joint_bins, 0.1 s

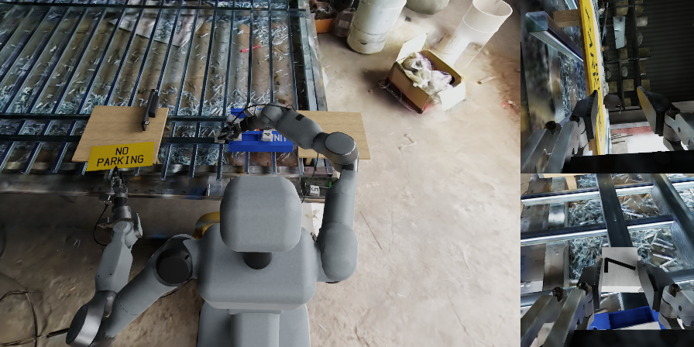R joints 31 78 -81 55 79 -14 -40, 634 179 153, 12 75 -64, 99 -15 1, 38. L joints 106 -45 -54 -102 -146 -11 21, 437 604 134, 95 31 1, 0 -1 100, 41. Camera -197 8 1206, 51 -1 -86, 2 -100 3

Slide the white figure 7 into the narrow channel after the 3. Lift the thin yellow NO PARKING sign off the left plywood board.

128 128 128 128 128 128 128 0 127 127 130 130 129 129 129 104
